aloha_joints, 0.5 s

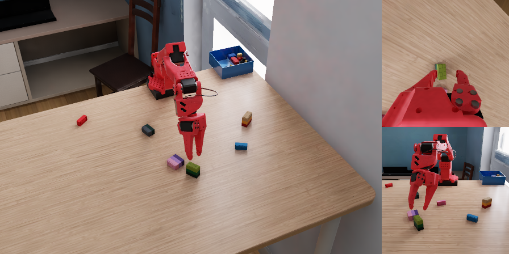R joints 11 46 -47 63 -43, -71 -336 68, -9 -47 -88, -83 -46 33, 30. Camera -429 -1102 857, 32 70 -64, 91 -41 0
[0.197, 0.811, -0.828, 1.091, -0.756, 0.26]

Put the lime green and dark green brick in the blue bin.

[0.207, 0.827, -0.842, 1.080, -0.765, 0.25]
